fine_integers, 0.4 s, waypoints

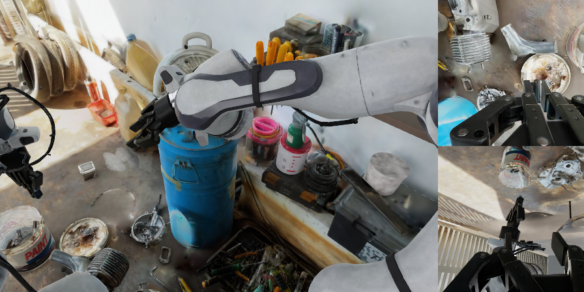R 483 191 649, 7 76 -64, -99 -2 -13, 51. L 490 524 416, -18 -16 -97, 38 90 -22, 13. Camera -110 5 1150, 74 -4 -67, -3 -100 2
48291,19086,64940,-17330,16005,6682,5082,49027,52419,41644,-6047,-29247,2926,1273

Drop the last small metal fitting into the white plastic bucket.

48323,18888,64956,-17340,16189,6471,5069,49763,64990,32145,-8513,-26720,-3126,32
